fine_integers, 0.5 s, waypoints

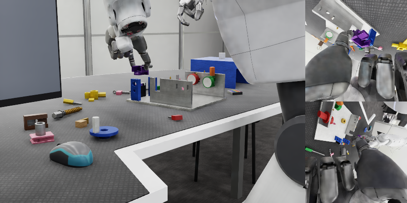R 460 -213 271, -51 41 -76, -86 -15 49, 27, tips -51 -79 196, -49 -115 196, -28 -79 94, -8 -80 88, 11 -86 81. L 407 124 129, -5 -35 -94, 100 -9 -2, 46, tips -53 72 192, -53 131 194, -26 85 90, -5 87 85, 13 92 75. Camera -397 926 251, 67 -72 -20, -73 -68 0
46004,-21253,27078,20808,-20025,-10702,2725,-5148,-7862,19560,-4922,-11482,19598,-2812,-7876,9427,-754,-8029,8833,1133,-8633,8094,40718,12444,12852,21221,19555,-4120,4628,-5320,7180,19240,-5337,13141,19366,-2647,8460,9034,-496,8710,8465,1267,9230,7514

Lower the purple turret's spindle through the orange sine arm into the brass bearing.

46012,-21235,27095,20795,-20026,-10703,2711,-5150,-7860,19560,-4923,-11484,19599,-2806,-7866,9438,-754,-8029,8833,1133,-8634,8094,42372,4449,17737,13850,20883,-10478,3316,-5337,7139,19244,-5328,13116,19363,-2647,8460,9035,-496,8710,8466,1267,9230,7514
